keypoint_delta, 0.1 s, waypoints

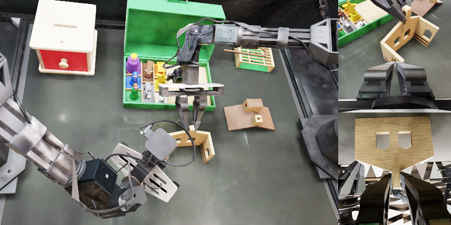R 169 598 300, 10 64 -76, 99 1 14, 12. L 101 631 234, 47 60 64, 81 -1 -59, 0. Camera 700, 17 86 48, 98 -19 0

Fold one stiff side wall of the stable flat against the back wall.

R500499501511502501487501498 L539502497478501518475501513
